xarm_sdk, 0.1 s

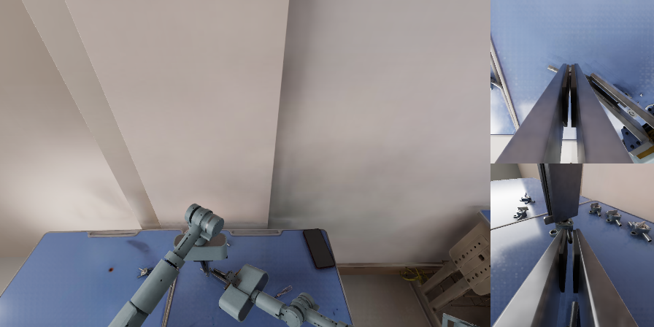R 435 111 36, 54 76 -37, 82 -58 0, 5. L 449 144 62, 0 0 -100, 2 -100 0, 2. Base. Camera 72 1 872, 75 1 -66, 0 -100 -1
right.set_servo_cartesian([434.6, 110.6, 36.3, -179.5, -68.0, 54.2])
right.set_gripper_position(46)
left.set_servo_cartesian([448.7, 143.9, 62.3, -179.7, 0.1, 1.3])
left.set_gripper_position(15)
base.move(0.0, 0.0, 0.0)

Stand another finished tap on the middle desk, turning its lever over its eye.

right.set_gripper_position(209)
left.set_servo_cartesian([448.7, 143.9, 62.4, -179.7, 0.0, 1.3])
left.set_gripper_position(0)
base.move(0.0, 0.1, 0.0)
